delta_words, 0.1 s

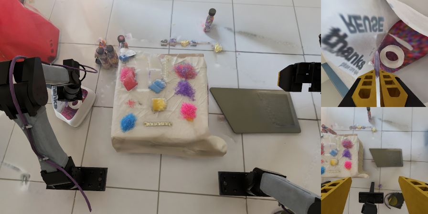R 359 422 212, -2 89 45, 100 3 -1, 93. L -450 830 311, -53 84 -5, 83 53 14, 3. Camera 962, 0 95 31, 100 0 0

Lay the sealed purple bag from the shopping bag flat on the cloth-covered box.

R right 0 L right 35 up 78 away 9 tipaway 1 ccw 1 tipright 1 close 3
